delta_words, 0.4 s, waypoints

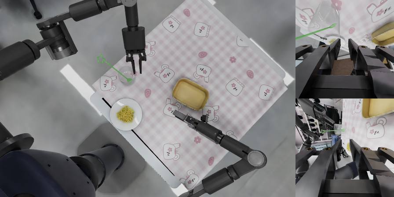R 127 985 80, -72 50 49, 42 87 -27, 21. L -46 1022 283, 6 74 -67, 100 -3 5, 21. Camera 1153, 0 99 15, 100 0 0

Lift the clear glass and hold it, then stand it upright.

R left 1 down 2 near 1 tipaway 0 open 2 L left 19 up 1 away 5 tipnear 2 ccw 2 tipleft 2 open 2
